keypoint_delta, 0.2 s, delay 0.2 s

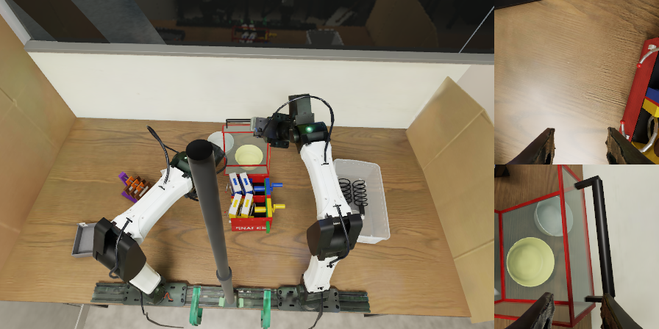R 70 682 571, -52 65 56, 8 -62 78, 32. L -135 814 415, -7 96 26, 97 0 25, 35. Camera 1008, 2 84 54, 100 -2 0

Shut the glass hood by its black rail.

R469514537546503537537498521 L389507444501498503508498515
